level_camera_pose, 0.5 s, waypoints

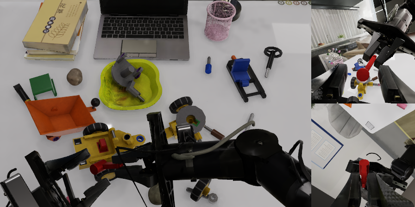R -55 491 211, -95 30 7, 15 64 -75, 7. L -105 497 204, 81 -12 58, 58 30 -75, 42. Camera 726, 0 83 56, 100 0 0
R486623303405530507515564425007 L474624301581488558558530425042

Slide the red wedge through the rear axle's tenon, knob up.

R486623303405530506516565425000 L474625301580490559559530425036
